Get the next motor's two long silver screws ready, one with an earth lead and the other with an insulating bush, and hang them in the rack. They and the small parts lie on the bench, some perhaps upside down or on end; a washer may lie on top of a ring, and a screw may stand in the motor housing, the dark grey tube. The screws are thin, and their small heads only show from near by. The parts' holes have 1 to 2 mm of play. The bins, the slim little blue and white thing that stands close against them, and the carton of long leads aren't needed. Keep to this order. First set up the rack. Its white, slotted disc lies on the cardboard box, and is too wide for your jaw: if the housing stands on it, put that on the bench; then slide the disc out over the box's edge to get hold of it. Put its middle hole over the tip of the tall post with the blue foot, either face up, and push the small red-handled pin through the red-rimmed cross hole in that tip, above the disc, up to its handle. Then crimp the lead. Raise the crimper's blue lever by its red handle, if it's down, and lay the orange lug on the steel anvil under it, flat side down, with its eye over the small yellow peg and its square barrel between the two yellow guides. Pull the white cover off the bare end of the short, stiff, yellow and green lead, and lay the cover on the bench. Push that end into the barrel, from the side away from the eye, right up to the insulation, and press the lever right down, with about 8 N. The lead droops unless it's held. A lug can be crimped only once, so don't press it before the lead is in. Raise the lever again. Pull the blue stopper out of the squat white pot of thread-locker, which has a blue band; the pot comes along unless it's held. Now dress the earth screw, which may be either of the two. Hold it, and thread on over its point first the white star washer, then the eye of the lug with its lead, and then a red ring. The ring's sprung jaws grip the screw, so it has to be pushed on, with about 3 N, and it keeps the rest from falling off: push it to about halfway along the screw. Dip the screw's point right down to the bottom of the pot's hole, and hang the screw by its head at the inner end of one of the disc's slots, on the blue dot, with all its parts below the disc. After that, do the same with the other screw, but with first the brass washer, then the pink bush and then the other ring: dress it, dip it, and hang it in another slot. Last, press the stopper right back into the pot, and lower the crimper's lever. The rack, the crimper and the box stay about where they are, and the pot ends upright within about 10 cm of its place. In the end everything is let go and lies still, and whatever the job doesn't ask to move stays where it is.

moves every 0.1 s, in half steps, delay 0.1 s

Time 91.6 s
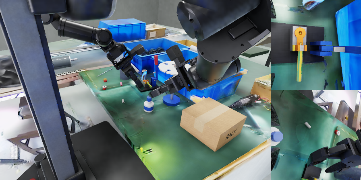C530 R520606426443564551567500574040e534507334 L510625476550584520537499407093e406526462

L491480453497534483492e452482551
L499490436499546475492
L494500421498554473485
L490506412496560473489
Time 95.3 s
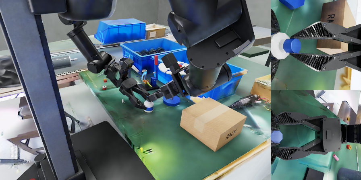C530 R517614429442564551566500575022e532513342 L520625427569543442435501424046e430528470

hold
hold
hold
hold
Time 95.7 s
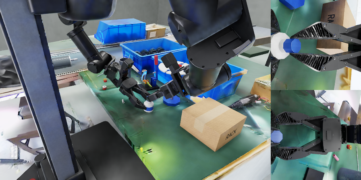C530 R517614429442564551566500575022e532513342 L520625427569543442435501424046e430528470

R500496498
R500492498
R500488500
R500484502
R500478502
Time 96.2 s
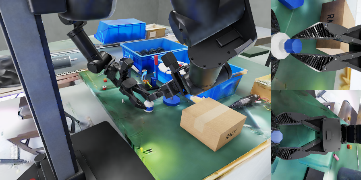C530 R517613429443565551566500575022e532512340 L520625427569542442435501424046e430528470

R500478500
R500474500
R498472498 Le504498511
R496480497 L500500500500500500519e504498511
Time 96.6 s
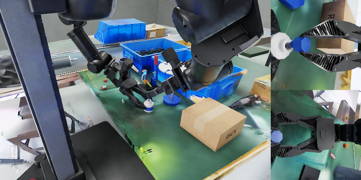C530 R517608430443564551566499575022e533510338 L520625427569542442436500423046e430528470

R496492497 L498500502502502500519
R496500497 L501500504500500500517
L502498502498498500508
hold
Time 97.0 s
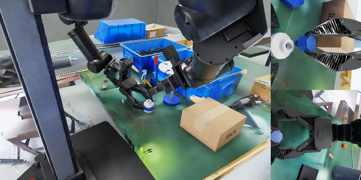C530 R517607430443564551566499575022e533509336 L519625427569543441435500424063e430528471

L504498499
hold
hold
hold
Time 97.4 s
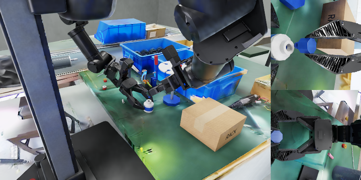C530 R517607429443564551566499575022e533509336 L519625427569543442435500424064e431528471

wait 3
R499498496497498495490 L485490513
R498496491494494489490 L470482524
R497494485490490478490 L452480543502494502500
R495492483490488471490 L447480550499486504500
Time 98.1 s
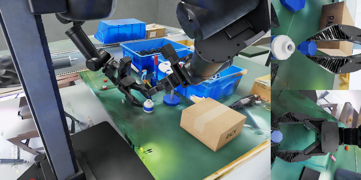C530 R517606429444568548564499576022e534508335 L517623429569542442435500424064e426528474

R490490480487482463490 L447484558496470507496
R489496475485480456490 L448492565498458510500
R485498476483478456490 L442494574497446514491
R483502474483478456490 L436496583494438517493
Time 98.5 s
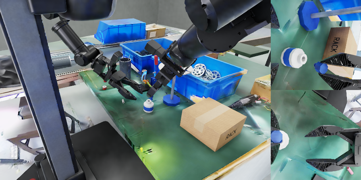C530 R517607423464588532552490585022e536503330 L507620443580546461457496410061e405523479

R484506478485480456490 L430496590494436521490
R483508482486480460490 L427496593494434521493e413462467
R483512482485482462490 L428494599493436523489e421462465
R487514483485484462490 L423496602491434525492
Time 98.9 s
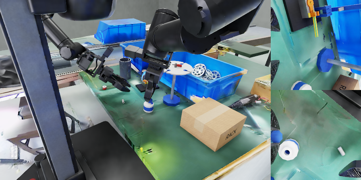C530 R516609417491598517536487592022e533506331 L494620462582558497504489401050e388516476

R483516482485482464490 L428490610491438525488
R488522479485482464490 L424492611490442527491
R492528478484482460490e454542533 L425490615490448527488
R491532476484482458490e446544536 L427488613490452527492e470474498
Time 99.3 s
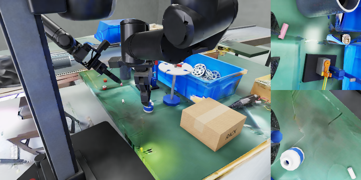C530 R516612413518598507521490597022e527514338 L478620483563573525549487414038e378510473

R483536472483484462490 L428488618490460527488e477478503
R485538472483484464490 L430488618489462524491
R492538482488486471490 L430488620489470524492
R493538484490490478490 L430488618489476522500
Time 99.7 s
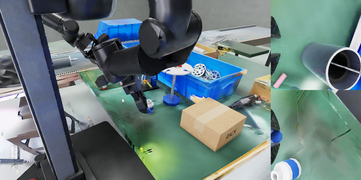C530 R515618409542591500509495599022e518521345 L465619502541585533572491431026e374506474

R498534489495494487490 L440488610494482519500
R497534495497496493490 L447490599494488517500e507492536
R500526498 L458492573495494513500
R500518498 L471492561498494510500
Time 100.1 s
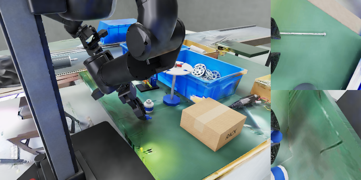C530 R514626407551586499503499600022e511524349 L451618522523593529582498442023e375503483

R502508500 L485496534
L494496517
R502500502500502500515 L499498504
R502500502500502500515
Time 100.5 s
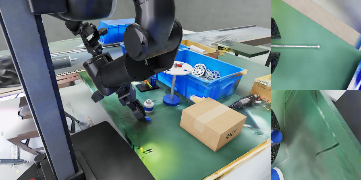C530 R514627406551586499503500600022e510524350 L448618528519594528583500444023e376503486

R502500502500500500513
R500500500500500500506
hold
hold
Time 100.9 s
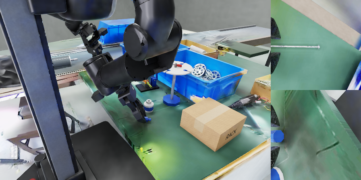C530 R514627406551586498503500600035e509525350 L448618528519594528583500444023e376503486

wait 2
R496482501 L505518505
R492466500 L509538508
R489458504 L509550506
R491458502 L510552502
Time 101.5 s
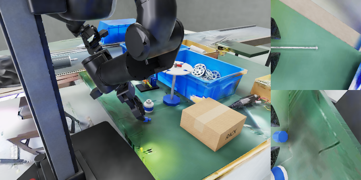C530 R512623406551586498504500600035e511524349 L449622530519594529583501444023e378505486

R495474503 L506538501
R502492502 L505524497
L503512496
L503506496
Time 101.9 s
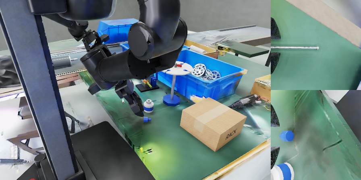C530 R511619407551586498504500600035e512523348 L450628531519594529583501444023e382509486

L501502496
L501502496
L501502496
L501502496
L501502496
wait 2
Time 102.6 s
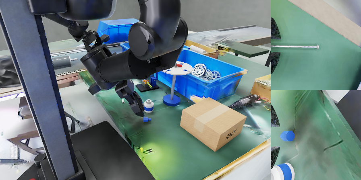C530 R511619407551586498504500600035e512523348 L450628530519594529583500444023e382509486

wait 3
L500498500
L500498500500500500478
L500498500500500500478
L500498500500500500485
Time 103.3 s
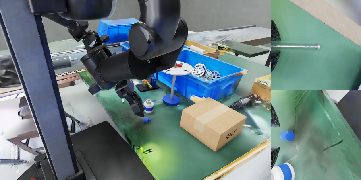C530 R511619407551586498504500600035e512523348 L450629530519594529583500444009e382509486

hold
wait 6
R498490512509494504500 L502482500
R497478526519488506500 L502464498500502498498
R498466538530482510500 L510444492501510496498
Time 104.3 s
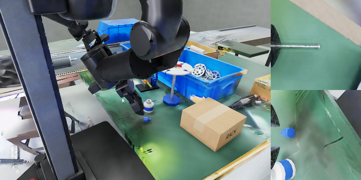C530 R511617409550586504500495600035e514522346 L450626530519594528583500444003e381508486

R496456550538478514500 L512434480501516494498
R497450553540476514495 L526424465504526491498
R495450554542474515495 L533418452504534489498
R498452551540476513494 L542412437504542489498
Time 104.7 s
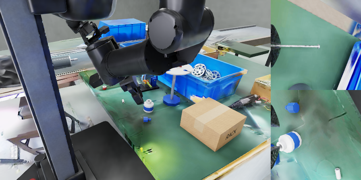C530 R510610418540586532488471595035e522516338 L453615526526593527576498436003e375501488

R498454547538478512500 L545410432505548487498e468438524
R498454549538478512500 L552414419505554487498e478442526
R500454547536478512500 L553420415505554487498
R502454549536478512500 L558426408504556489498
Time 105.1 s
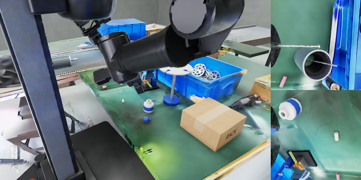C530 R509600430524575562476442578029e530508331 L462597513542589519551495414003e368489493

R504454550538478512500 L559432406506558489498
R506454550540478513494 L562442401504560491498
R508456551538476512494 L560454398504558493498
R509454553539476510494 L562466409506554493498e541530529
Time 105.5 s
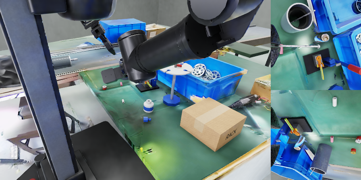C530 R506589442501552586472418550027e536502329 L476583492553585500507496400003e372482504

R513452556541478511500 L560478410503548495498e543552511
R508460549535480509500 L555494422503538496498
R507464546531482509500 L551504431503534496498
R506472538525486507500e499516524 L538508447501524496498
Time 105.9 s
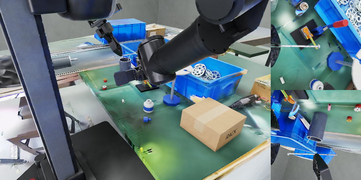C530 R506579451483526595474406521023e540501332 L486580476553584486475500403003e380490507

R506480530520490504500e498516520 L529510461498516498498
R505492515510496502500 L512510480498508500498
R501502504 L508502491
hold
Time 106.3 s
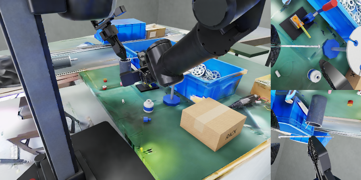C530 R507576456476515596476403509023e540503336 L490581470552583481465500406003e385496507

hold
hold
R494502517
R488504530
R485504542502500502500
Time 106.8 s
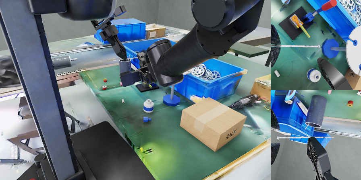C530 R506576458476515596476403509023e540504337 L490581469552583481465500406003e385496507

R487506542
R491506535
R495504523
R502502511
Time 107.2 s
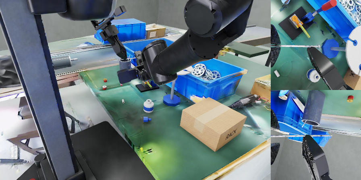C530 R503577465475514596477403508023e538508342 L490581469552583481465500406003e385496507

R501500504
R502502502500500500477
R502500500500500500477
R502500500500500500485
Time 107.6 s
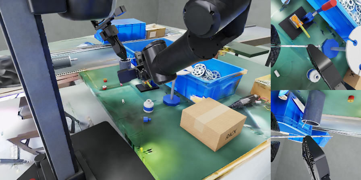C530 R503578466475514596477403508009e538509343 L490581469552583481465500406003e385496507

hold
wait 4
L500500500502500500520
L500500500502500500520
L500500500500500500516
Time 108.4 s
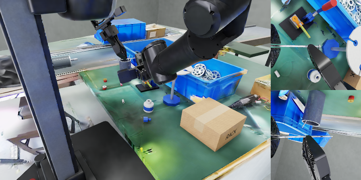C530 R503578466475514596477403508003e538509343 L490582469552583481465500406010e385496507

L502498500500500500506
hold
hold
hold
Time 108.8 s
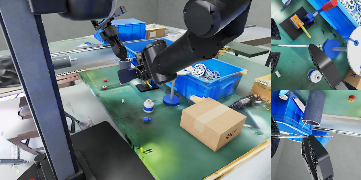C530 R504577466476514596477403508003e538509343 L490582470552583481465500406021e386496507

hold
L491486502
L482472507
R497500493502502502498 L478470510
R497498485 L480474510
